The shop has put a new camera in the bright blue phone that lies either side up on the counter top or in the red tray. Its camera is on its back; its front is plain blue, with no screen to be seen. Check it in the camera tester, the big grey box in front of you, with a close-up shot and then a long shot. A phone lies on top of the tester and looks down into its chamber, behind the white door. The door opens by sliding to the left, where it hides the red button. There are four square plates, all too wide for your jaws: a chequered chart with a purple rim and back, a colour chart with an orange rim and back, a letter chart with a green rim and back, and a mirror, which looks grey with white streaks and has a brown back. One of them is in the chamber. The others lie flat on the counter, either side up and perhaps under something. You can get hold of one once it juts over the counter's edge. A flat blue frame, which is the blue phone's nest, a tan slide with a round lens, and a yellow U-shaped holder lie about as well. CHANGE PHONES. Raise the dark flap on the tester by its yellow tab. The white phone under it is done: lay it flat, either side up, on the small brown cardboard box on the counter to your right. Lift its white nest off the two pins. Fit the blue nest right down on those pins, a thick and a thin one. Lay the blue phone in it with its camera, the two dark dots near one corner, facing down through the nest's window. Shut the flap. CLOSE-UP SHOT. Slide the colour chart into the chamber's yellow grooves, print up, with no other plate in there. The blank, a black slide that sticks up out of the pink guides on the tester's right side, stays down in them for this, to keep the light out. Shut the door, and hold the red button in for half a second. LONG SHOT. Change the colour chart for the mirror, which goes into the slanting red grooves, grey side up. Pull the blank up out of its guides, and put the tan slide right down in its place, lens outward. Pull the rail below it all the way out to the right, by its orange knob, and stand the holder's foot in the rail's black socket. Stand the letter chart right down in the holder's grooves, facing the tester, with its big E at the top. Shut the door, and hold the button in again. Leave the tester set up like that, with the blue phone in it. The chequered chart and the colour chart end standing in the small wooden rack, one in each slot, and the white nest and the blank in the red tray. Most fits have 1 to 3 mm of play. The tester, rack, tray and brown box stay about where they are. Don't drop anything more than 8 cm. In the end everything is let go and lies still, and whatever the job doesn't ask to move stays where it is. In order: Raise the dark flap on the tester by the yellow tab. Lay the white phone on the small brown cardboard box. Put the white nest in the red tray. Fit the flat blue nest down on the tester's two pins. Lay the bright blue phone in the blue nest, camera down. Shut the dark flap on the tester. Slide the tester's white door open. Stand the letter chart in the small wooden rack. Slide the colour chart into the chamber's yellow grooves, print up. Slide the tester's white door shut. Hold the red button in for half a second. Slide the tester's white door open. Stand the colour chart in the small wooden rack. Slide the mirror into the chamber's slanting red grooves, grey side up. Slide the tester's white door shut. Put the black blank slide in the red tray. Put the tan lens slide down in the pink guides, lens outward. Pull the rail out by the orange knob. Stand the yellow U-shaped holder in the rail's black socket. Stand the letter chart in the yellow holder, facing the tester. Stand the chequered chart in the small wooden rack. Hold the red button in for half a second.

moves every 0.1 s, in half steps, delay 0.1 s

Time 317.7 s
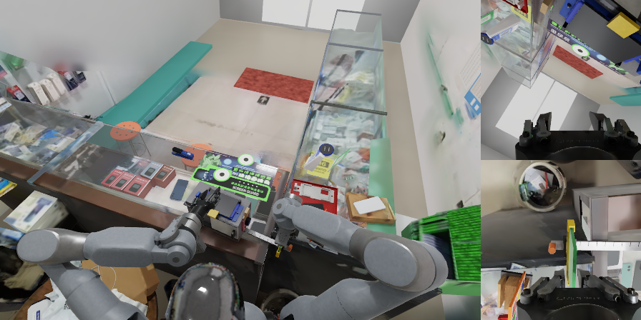C548 R549747368510597521409501542019e583625292 L476704396526533591412547508055e367672325

R495390505
R499386508
R499406512504500501540
R499428512504500501540
R499462508502500500540
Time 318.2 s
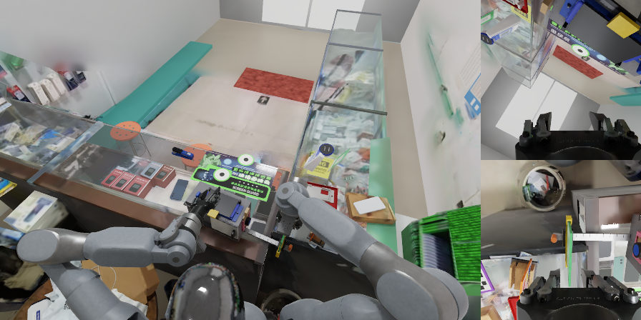C548 R548725368510597522409500541049e583623280 L476704396526533591412547508055e367672325

R499484506502500500521
R498496502502500500510
R498496502
hold
hold
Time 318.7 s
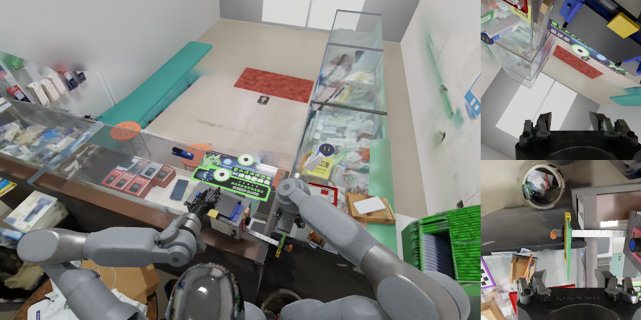C548 R548723369510597523409500542070e583623279 L476704396526533591412547508055e367672325

R501498508e500500502
R507502527504500503500e505502509
R517506556509502507500e509506521
R532512581511504511500e514508534
R547518601515504510500e518512544
R566528613515504510500e521516552
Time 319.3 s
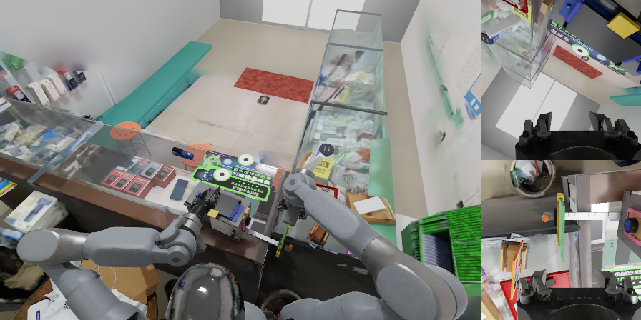C548 R554725385505594532409491541070e585625285 L476704396526533591412547508055e367672325

R585538618515504508500e523520558
R609550615515504506500e526526561
R626562605514502502500e528530561
R644578587510500499500e528534561
R653590564505498495500e528538561
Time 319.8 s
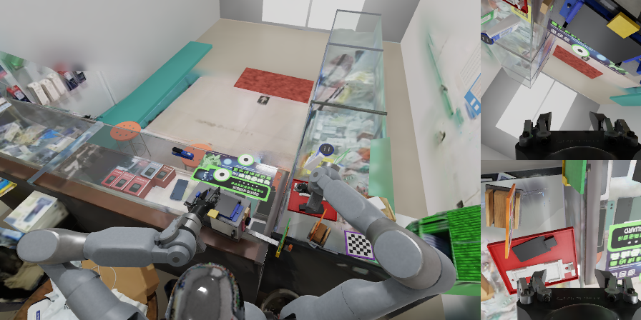C548 R580737413501589546409482537070e591631299 L476704396526533591412547508055e367672325

R662602536501496494500e528542559
R658608508497492492500e527544555
R659614482491490489500e525546551
R650612459485488490500e524546547
R636606441483488490500e521544542
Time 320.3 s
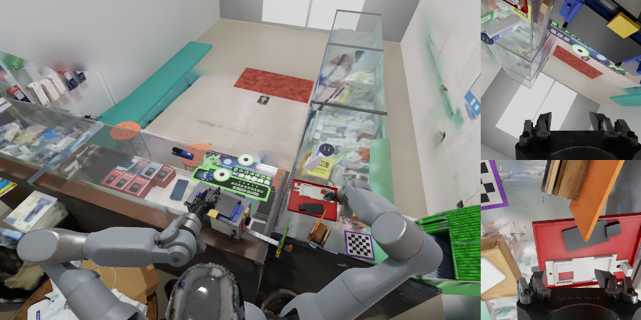C548 R617763414503590543404490528070e597641311 L476704396526533591412547508055e367672325

R622594426481490490500e518540534
R603580423479490493500e517536526
R584564429481492494500e515530520
R564546444485494496500e510522515
R538528465492496499500e505514509
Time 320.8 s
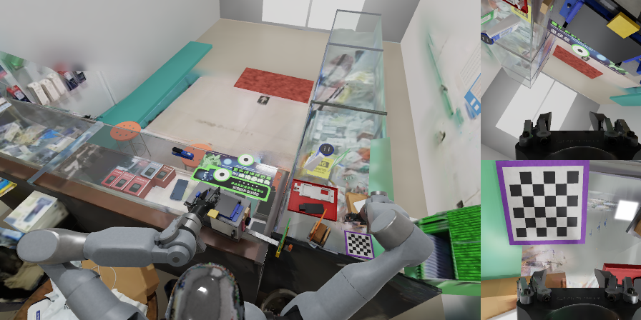C548 R640782397505596528402499519070e601649318 L476704396526533591412547508055e367672325

R518510486e502506504
R508502497
hold
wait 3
R502520502
R500538504
